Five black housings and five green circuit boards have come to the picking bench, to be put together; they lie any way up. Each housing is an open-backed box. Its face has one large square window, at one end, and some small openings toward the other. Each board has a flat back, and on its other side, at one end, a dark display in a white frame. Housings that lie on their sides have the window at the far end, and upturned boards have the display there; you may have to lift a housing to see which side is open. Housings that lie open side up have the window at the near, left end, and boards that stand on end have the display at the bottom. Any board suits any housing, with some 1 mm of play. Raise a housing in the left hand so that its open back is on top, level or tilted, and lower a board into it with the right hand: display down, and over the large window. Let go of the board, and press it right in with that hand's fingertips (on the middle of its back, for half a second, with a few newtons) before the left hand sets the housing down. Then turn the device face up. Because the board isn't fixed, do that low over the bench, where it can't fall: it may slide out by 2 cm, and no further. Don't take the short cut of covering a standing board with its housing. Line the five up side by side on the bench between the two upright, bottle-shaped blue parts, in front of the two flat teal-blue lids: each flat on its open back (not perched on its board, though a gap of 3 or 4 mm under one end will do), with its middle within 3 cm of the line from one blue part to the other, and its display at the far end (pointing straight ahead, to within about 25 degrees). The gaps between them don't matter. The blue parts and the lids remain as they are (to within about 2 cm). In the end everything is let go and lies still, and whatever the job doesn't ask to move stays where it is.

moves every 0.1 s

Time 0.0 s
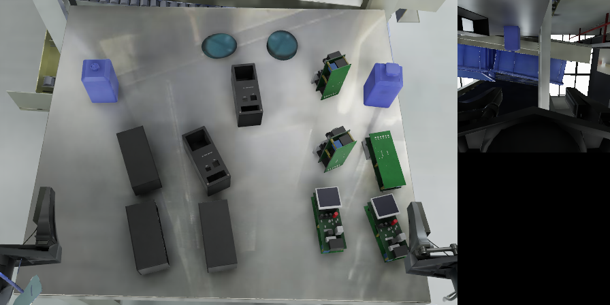C565 R578655302499523597400497500086 L432648306501508600400502501086

R501490504502500500500 L500498502496500500500
R502480508505501500500 L499495504492500500500
R503463520507502500500 L499486511485500500500
R504448530509502499500 L498474517480500500500
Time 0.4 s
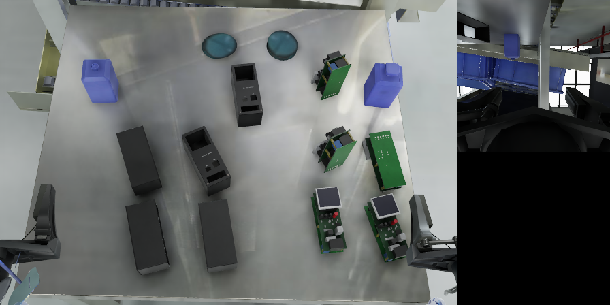C565 R579651305501523597400497501086 L432648308501521598400502501086

R500447540509500498492 L500471527477500500500
R496454544507498497492 L502473534475501500500
R480483540499491496478 L512482540473502499491
R465505534492485496481 L522489543472503498491
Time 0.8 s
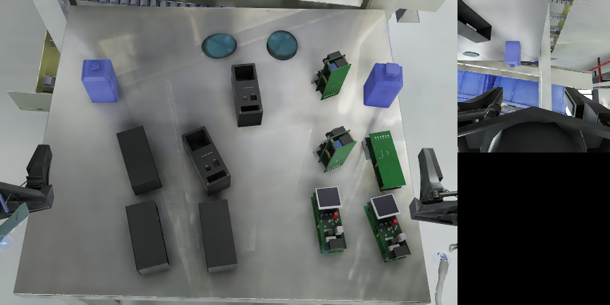C565 R576643318496523597400499497065 L434641319502549587400502501080

R450527521486479495487 L533496544475500499489
R443537512484476495495 L540500544477498501493
R447535504485478496500 L545502542483494504491
R453530500487481497500 L547501540488492507494
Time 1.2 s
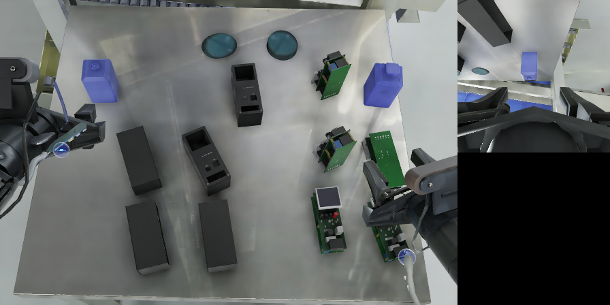C565 R560658320475545586404500472056 L449643334501570571400502501068

R470513501494488499500 L549500536496490509493
R485500503499494500500 L549497533501489510495
R494491504503497500500 L550496527507488510500
R496489505504499501500 L550493523511488510500
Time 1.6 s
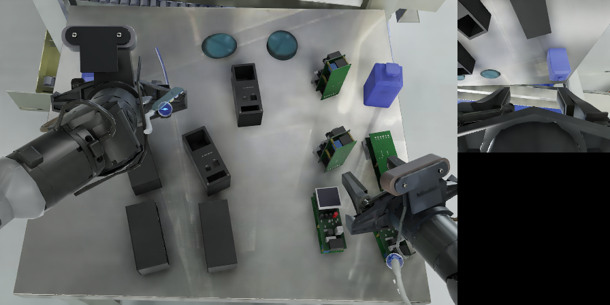C565 R555663319470551581406499465056 L471648345492572569400494494063

R498490505504499501500 L551490517515489509500
R498490505504499500500 L551486514518489508500
R498492504 L550484507522490506500
R500494503 L550481502524491505500
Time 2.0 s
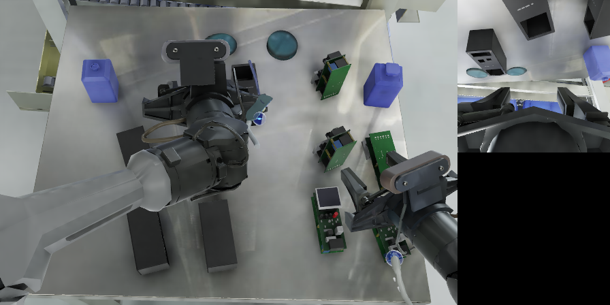C565 R554661320469548582407500464056 L496654348487563577401492490063

R500497501 L542479497523492503500
L535476494522493501500
L512469497518492501500
L494463500515492502500
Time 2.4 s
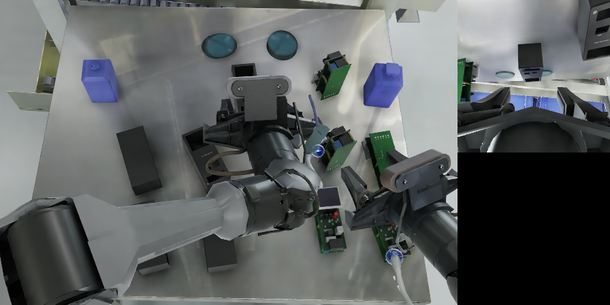C565 R554660320469548582407500464056 L513660345489555583401494490063

L481458504513492502500
L477456505512492503500
L478456504512492503500
L477456504512492503500
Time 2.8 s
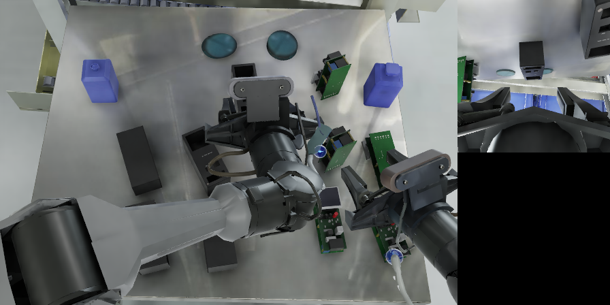C565 R554660320469548582407500464056 L512659346488553584401494490063

L478460503510492503500
L481470501508492502500
L484482500505493503500
L488492499503495503500
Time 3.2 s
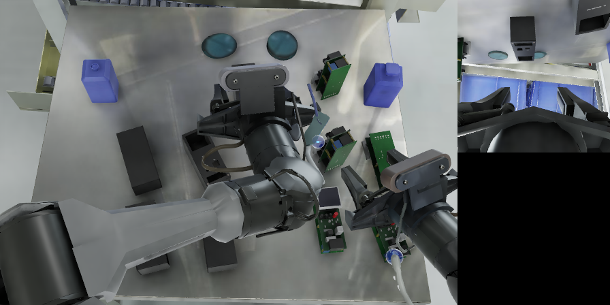C565 R554660320469548582407500464056 L509650346484546587401495485063

L492497500501497502500
L494499500
L495499500
L495500500
L495500500
L495500500
L495500500
L495500500
L495500500
L495500500
L495500500
L495500500
L496499500
L496499500
L496499500
R497500499500499501500 L499507501499499501500
R494499498 L502514501497500500500
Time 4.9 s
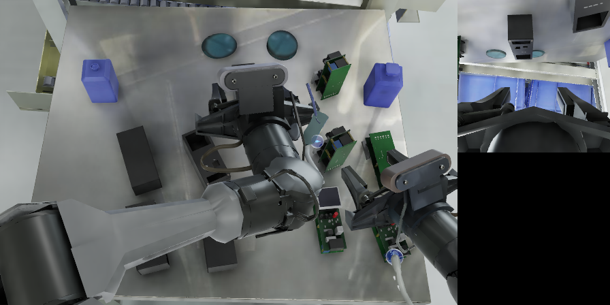C565 R554660320468548582407500464056 L509650346484546587401494484063

R490499497500496501500 L507530502494501500500
R487499496501495500500 L513546503491503500500
R490499497500496500500 L516556507490505500500
R494499498 L519558511491507498500
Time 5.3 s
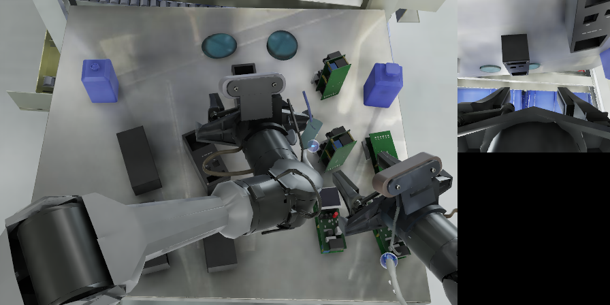C565 R550660319465548580408500460056 L507660348478549584403488481063

R498499500 L521551515492508496500
L522546517494509494500
L522536516495510494500
L520532516495509494500
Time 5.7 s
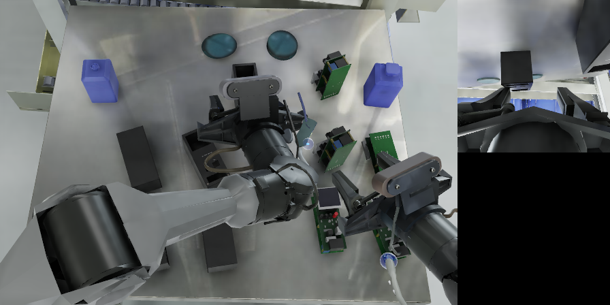C565 R550660319465548580408500460056 L507667352478549584402489481062

L518531511494509495500
L516531506493508496500
L515530503492508496460
L515530502492508496460
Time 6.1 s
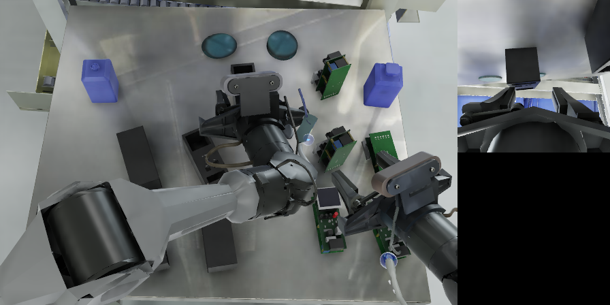C565 R550660319464548580409500459056 L508668354480548585402490482039

L515530501492508497460
L512529499492507498471
L510527498492505498484
L507527497492504499500
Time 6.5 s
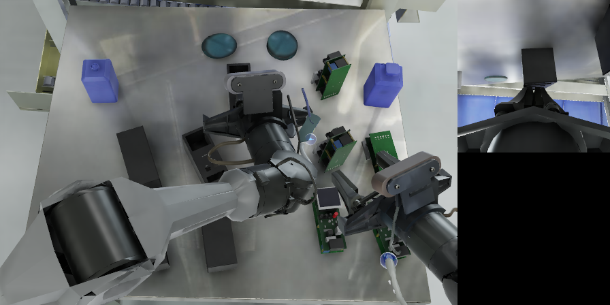C565 R550660319464548580409500459056 L510668355483549586401492485000

L506525497492504499500
L506525497492504499500
L506525497492504499500
L506525497492504498500
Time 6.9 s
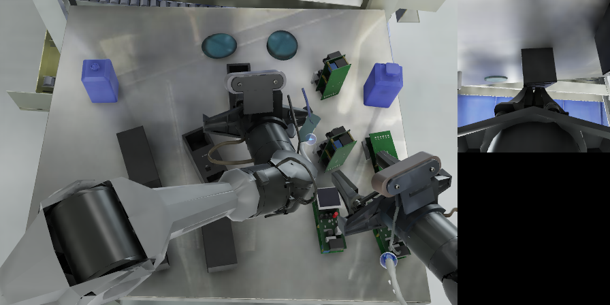C565 R550660319464548580409500459056 L510668355483549586401491485000

L506526497492504498500
L507519495492504498500
L507513493491503498500
L506502488489504495500
L506491483487504491500
L503487476482505479500
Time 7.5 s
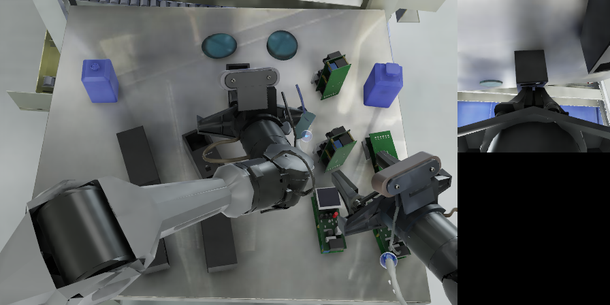C565 R550660319464548580409500459056 L507668352481557580402491483000

L504483473480506467500
L508477469480506454500
L514472466483505446500
L523465464487504441500
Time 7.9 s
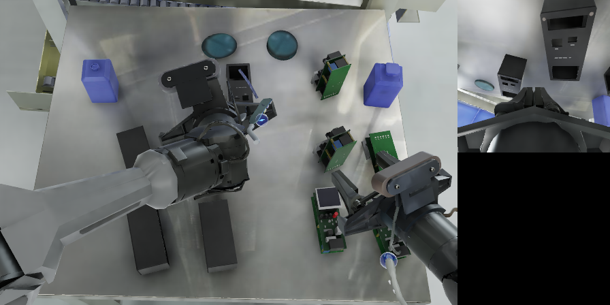C565 R550660319464548580409500459056 L498664342501577563406522475000

L530458464491503439500
L536448466496502437500
L539440469501501435500
L537432474504498434500
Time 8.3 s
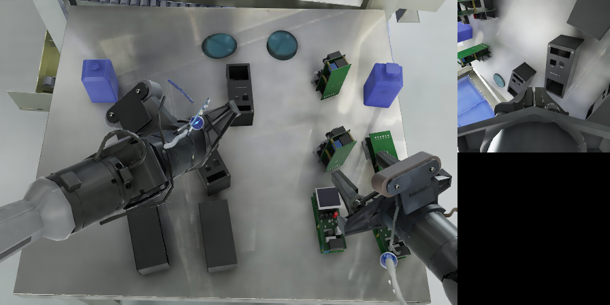C565 R550660319464548580409500459056 L496657330536575556430561463000

L533426477506495433500
L526421482507492433500
L518418485509489433500
L506419490510485434500
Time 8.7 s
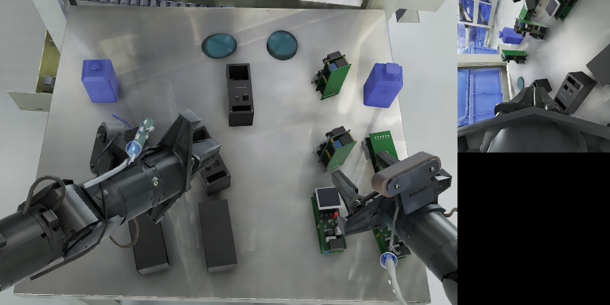C565 R550660319464548580409500459056 L498647319562552559475584452000

L494420495511481435500
L481429496509478437500
L471436494507477439500
L465451492504477444500
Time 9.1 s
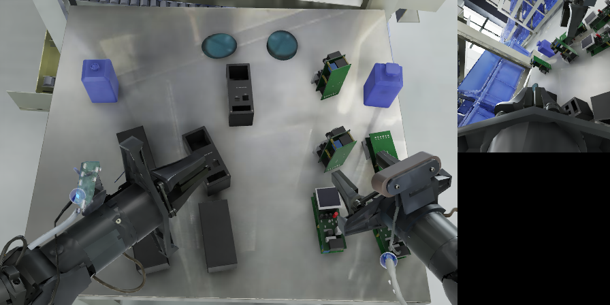C565 R550660319464548580409500459056 L494641311569523568525581447000

L461463492501478448500
L468473492501483459500
L476478492501487468500
L483472500506489477500
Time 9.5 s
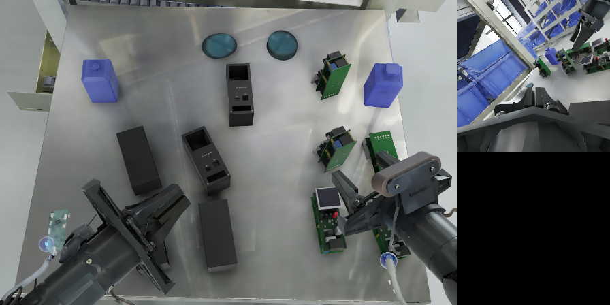C565 R550660319464548580409500459056 L488645303568513572550563440000

L486466509509489482500
L488462515512488485500
L489461515512489486500
L489462515513489487500
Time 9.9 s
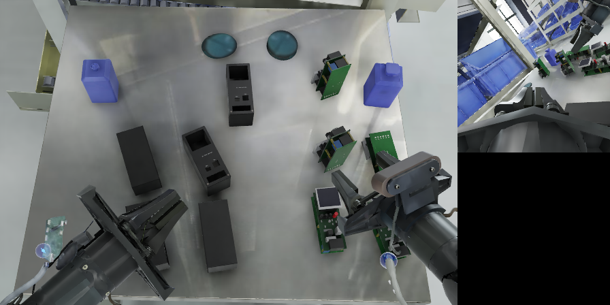C565 R550660319464548580409500459056 L487645302568512572553560440000

L489463515512489488500
L490464514512490488500
L490467513512491490500
L490469511511492491500
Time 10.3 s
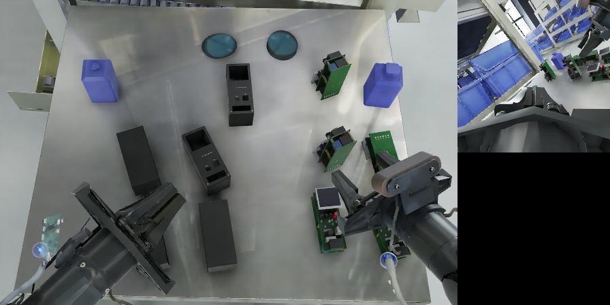C565 R550660319464548580409500459056 L487641303566507575558559443000

L491473510510493492500
L492477508509494493500
L492481507508495494500
L494485505506496496500
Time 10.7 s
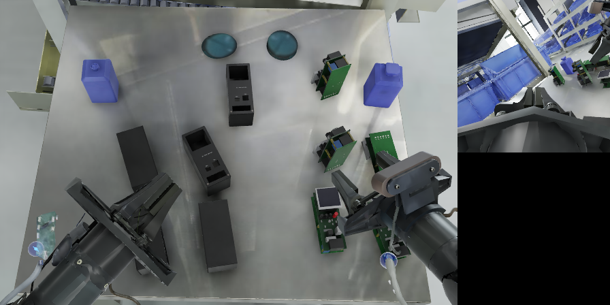C565 R550660319464548580409500459056 L486637305563500577563559449000

L495489503504497497500
L497494502503498498500
L498497501
hold
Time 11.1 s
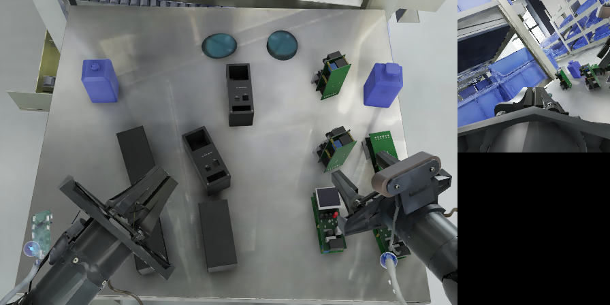C565 R550660319464548580409500459056 L484635306561496579566559452000

hold
L501502499
L500502499
hold
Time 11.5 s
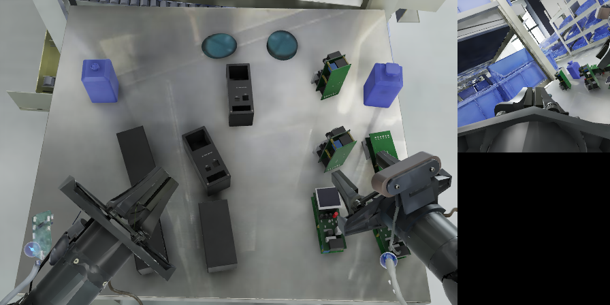C565 R550660319464548580409500459056 L485635306562496579565559452000

hold
hold
L506506497499504507514
L513510494499509513510
L520514490502515524521
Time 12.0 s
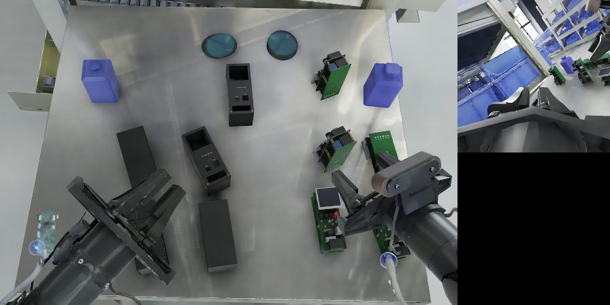C565 R550660319464548580409500459056 L487638305565503576557564448013

L523510488506519531513
L521509488511521538521
L517511491513522542514
L509515497514521545520
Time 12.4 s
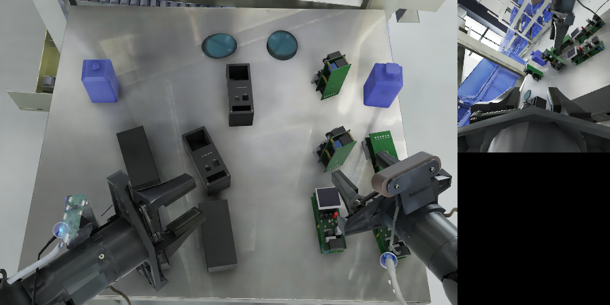C565 R550660319464548580409500459056 L493643302575526561514584447039

L502518502513519547514
L494521511512516549519
L488525518511514550513
L481526528511510551515
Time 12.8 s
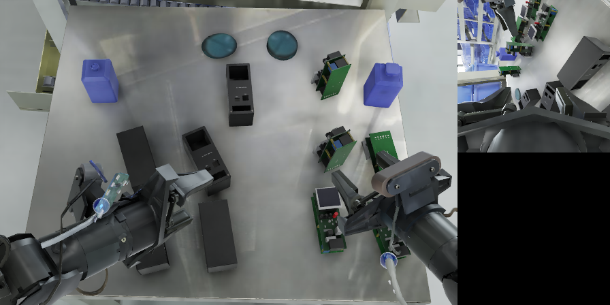C565 R550660319464548580409500459056 L492651305564557552457582463062

L475524536511506552510
L473517549513502552505
L472511557515501553500
L483502565520500551500
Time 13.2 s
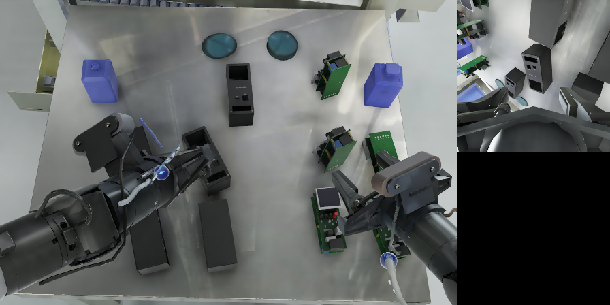C565 R550660319464548580409500459056 L488657321530575559416550479069

L493495569524499550500
L512490568528500543500
L525486564531501538500
L531488548528501528500
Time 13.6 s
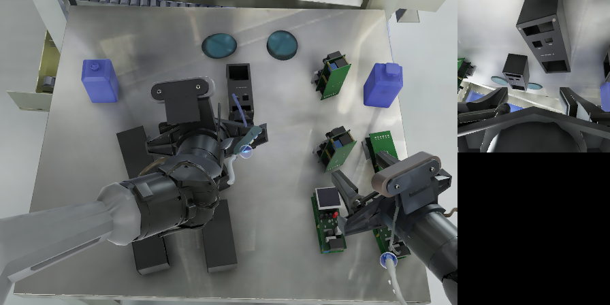C565 R550660319464548580409500459056 L500662340508565575401514499069

L529488535525500520500
L510482522518496511500
L492473515514493506500
L479466512512490503500
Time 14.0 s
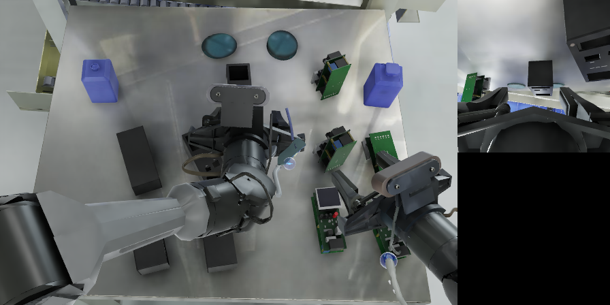C565 R550660319464548580409500459056 L511667344508559580400503508069

L475464511512489502500
L474464511511489502500
L474464511511489503500
L476467509510490503500
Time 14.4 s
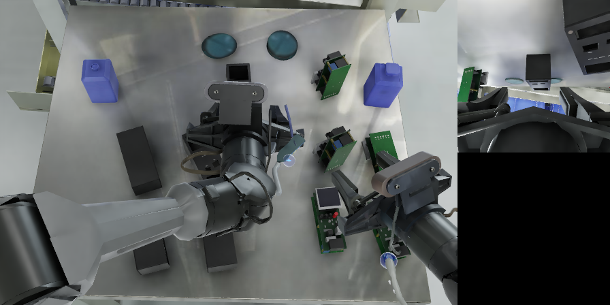C565 R550660319464548580409500459056 L510664346506556583400503506069

L478473508508491502500
L482483506506492503500
L486491504504494503500
L489496503502496503500
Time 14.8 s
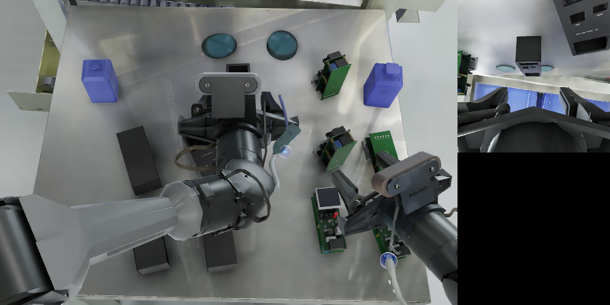C565 R550660319464548580409500459056 L506659347501551586400501500069

L493498501501498502500
L496500501
L498501500
L499502500
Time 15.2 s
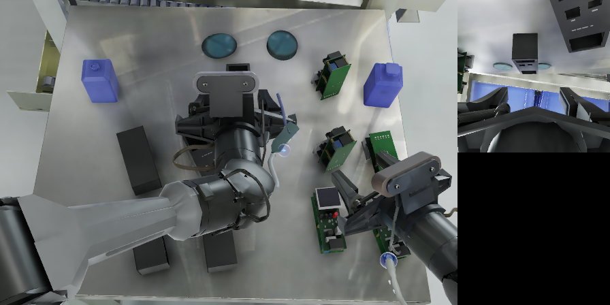C565 R550660319464548580409500459056 L505658347499551586400501499069

L499502500
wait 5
L501505501
L502509503499499501500
L505518505498499502500
L508527508496499503500
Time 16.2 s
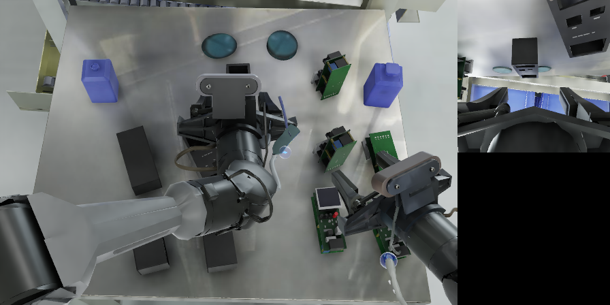C565 R550660319464548580409500459056 L506661348498551586400498499069

L509530510496498503500
L508528511497498502500
L506521508497498501500
L504516508
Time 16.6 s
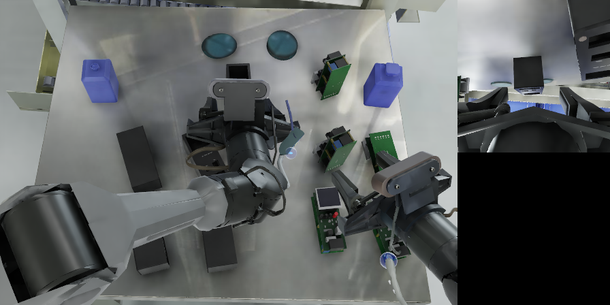C565 R550660319464548580409500459056 L507669351495554584400493498069

L504512508498498499500
L503512508
L503510507498498499500
L503509506
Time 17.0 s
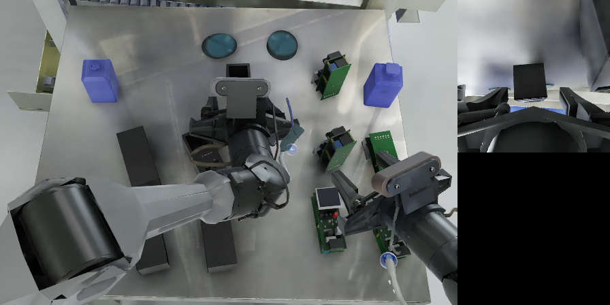C565 R550660319464548580409500459056 L508673353493554584400492496069

L502508506
L502508505499498499500
L502507505
L502504504
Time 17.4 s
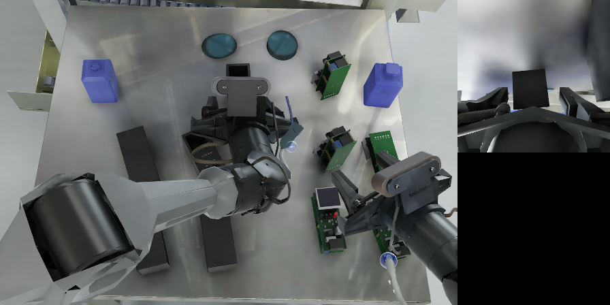C565 R550660319464548580409500459056 L507676355491555583400491495069

L501501502
L502500501
L502499501
L502499501
L502499501
L502499501
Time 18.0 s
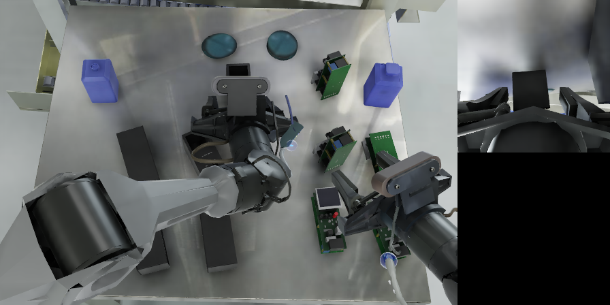C565 R550660319464548580409500459056 L508676355491555583400492495069

hold
hold
hold
hold
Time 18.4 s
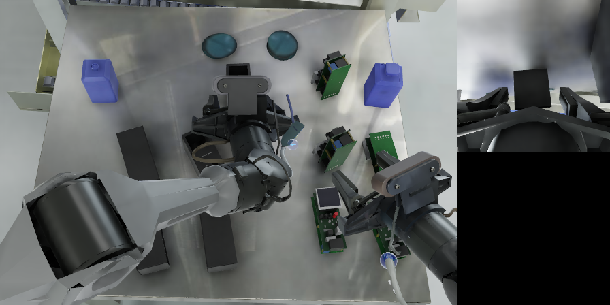C565 R550660319464548580409500459056 L508676356491555583400492495069

L500501499499500500460
L500500500499500500460
R500500501 L500500500500500500460
L500500500500500500460
